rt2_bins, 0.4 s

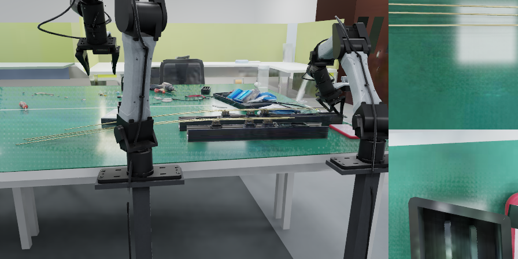R 455 -473 58, -1 -46 -89, -100 3 0, 74. L 246 419 253, 33 -1 -94, 0 -100 1, 72. Camera -760 284 344, 95 -14 -27, -14 -99 0

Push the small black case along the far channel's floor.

0 136 92 121 189 75 127 61 128 128 128 128 128 128 69
